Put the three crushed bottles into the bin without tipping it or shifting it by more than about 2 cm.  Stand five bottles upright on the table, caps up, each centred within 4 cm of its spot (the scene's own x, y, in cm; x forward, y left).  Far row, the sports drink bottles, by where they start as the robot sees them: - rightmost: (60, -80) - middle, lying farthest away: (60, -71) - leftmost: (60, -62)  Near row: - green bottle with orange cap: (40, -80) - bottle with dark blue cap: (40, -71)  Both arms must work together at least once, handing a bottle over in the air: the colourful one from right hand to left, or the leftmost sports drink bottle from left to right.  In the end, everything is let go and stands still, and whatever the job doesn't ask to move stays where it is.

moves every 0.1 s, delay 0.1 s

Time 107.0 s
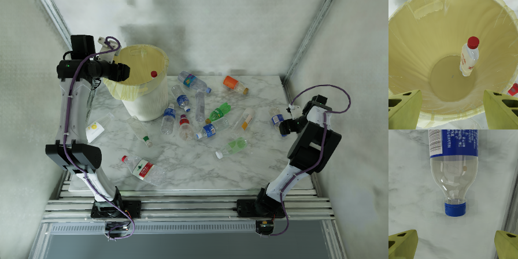C559 R615722380496596526599500513063 L428649410529563572593500462054

R502526510505498499493
R502525512504498499500
R503523512503499499500
R500527508
R498529504498499502500
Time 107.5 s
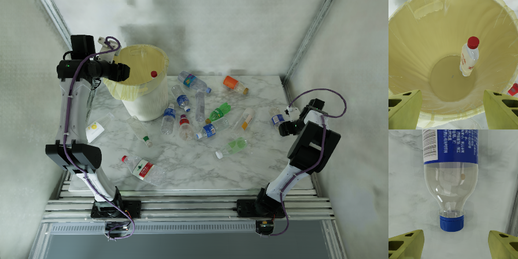C559 R616728383498595532599497514057 L428649410529563572593500462054

R496528503497500503500
R497525503497500503500
R496524502497500502500
R496524501496500502500
R495525500496500503500
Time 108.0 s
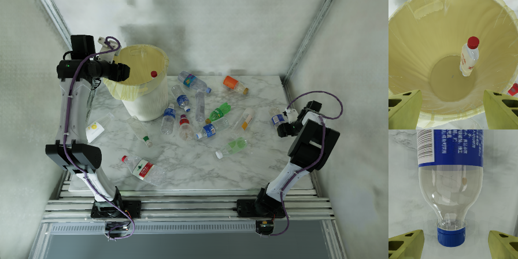C559 R615732384497595532599498515057 L428649410529563572593500462054

R496524500496500503500
R497522499496500502500
R497519499496500502500
R497517499496500502500
R497517498496501502500
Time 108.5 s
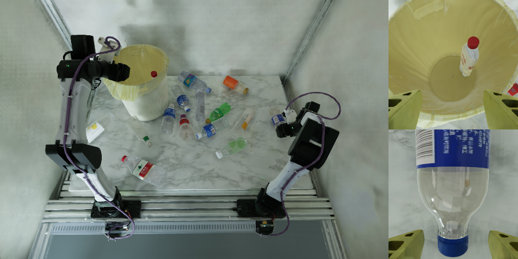C559 R615734384497595532599498516057 L428649410529563572593500462054

R497517498496501502500
R497517498496501502500
R498514498497501502500
R499508498
R500503499
hold
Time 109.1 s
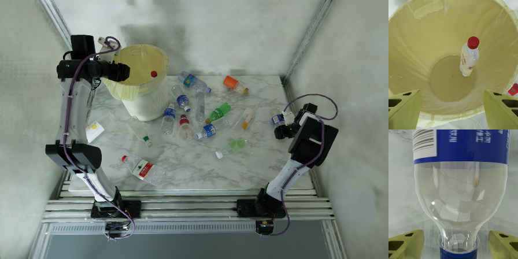C559 R614738384495596529599500516057 L428649410529563572593500462054

hold
hold
R500500499499500500460
R500500499499500500460
R500500499499500500463
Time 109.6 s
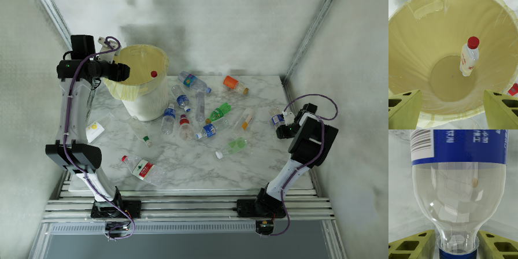C559 R614738384495596529599500515027 L428649410529563572593500462054

R500500500499500500474
R500500499499500500474
R500500499500500500474
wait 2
R499494495497500500490
R498488490494501500490
R499472488490501495490
R500457487486501490490
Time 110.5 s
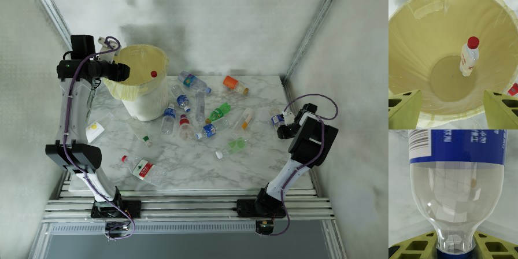C559 R614737382495597526599501515026 L428649410529563572593500462054

R502446490485500485490
R505439491486499481490
R507439489486499479490
R508442487486499479490
R508445489487499479490
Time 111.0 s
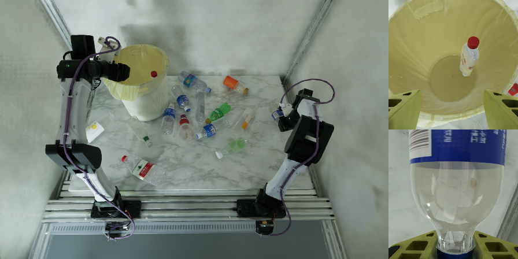C559 R613722384512599509597486520026 L428649410529563572593500462054

R508449492488498479490
R507457493489498481490
R507466492489498483490
R508481489490500488490
R508490488492501492490
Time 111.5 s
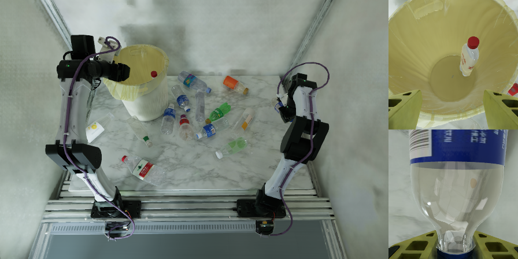C559 R613707386531595502591470527026 L428649410529563572593500462054

R508494489494501495490
R506493492496501496490
R506493495498501496490
R506493496498501497490
R505493497499501497490
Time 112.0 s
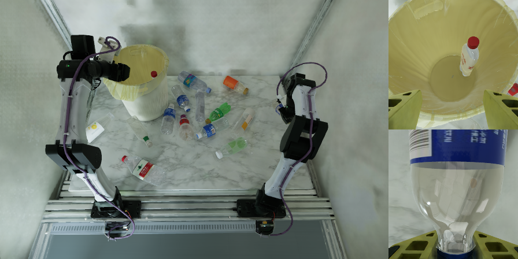C559 R614707384534594498591468528026 L428649410529563572593500462054

R503495498
R502498498
hold
hold
hold
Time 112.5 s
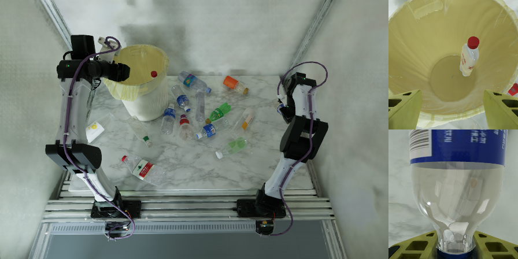C559 R615706383535593496590467528026 L428649410529563572593500462054

hold
R502499501498496497490
R503498501496493494490
R503498500492487490490
R501498501489482487490
R500500501486479485490
R501501500484478484490
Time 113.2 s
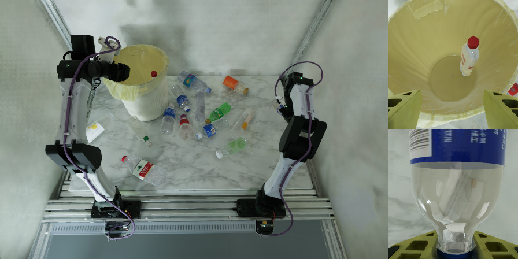C559 R615704383548588494580459543026 L428649410529563572593500462054

R503503500484479484490
R504503501484480484490
R503502502484481484490
R502502503484481485490
R501502503484481485490
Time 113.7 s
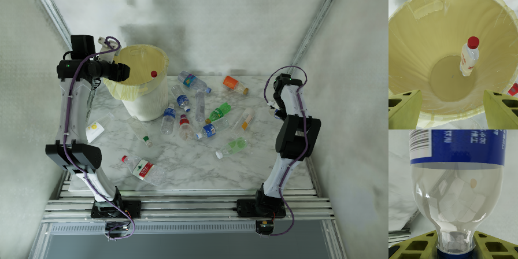C559 R615703384562578492563457565026 L428649410529563572593500462054

R501503503483482485490
R500502504483482484490
R499500505483482484490
R497499505483482484490
R497498505483482483490
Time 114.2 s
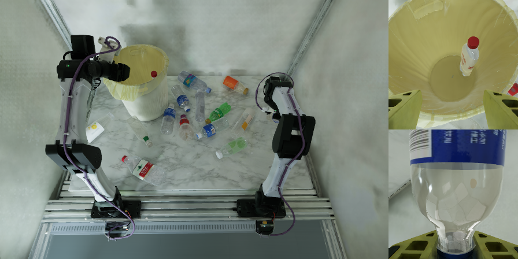C559 R613702385576565493540462583026 L428649410529563572593500462054

R495497506483483483490
R494496506482483483490
R492493507483483483490
R491494507482483482490
R489491507482484482490
